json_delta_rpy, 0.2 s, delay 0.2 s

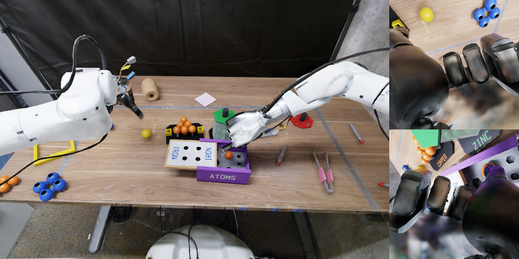R 461 -89 90, 35 20 -91, 26 -96 -11, 37, tips -24 -137 242, -22 -187 242, -3 -138 146, 20 -138 142, 36 -148 131. L 540 233 182, 9 -10 -99, 86 52 2, 75, tips -38 125 232, -39 211 233, -6 148 137, 11 154 131, 27 162 117. Camera 30 23 631, 68 1 -73, 1 -100 -1

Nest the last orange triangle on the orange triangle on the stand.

{"right": {"grip": 0.42}, "left": {"position": {"x": -12.1, "y": 27.9, "z": -3.6}, "rotation": {"roll": -1.0, "pitch": -1.3, "yaw": 8.1}, "grip": 0.81}}
